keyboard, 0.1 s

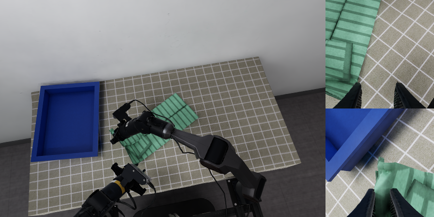R -192 916 259, -60 80 2, 56 39 73, 12. L -88 865 109, 42 73 53, 77 1 -63, 27. Camera 1036, 0 93 38, 100 0 0

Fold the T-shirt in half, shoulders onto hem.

R> d13 r11 w11 e2 j1 x12
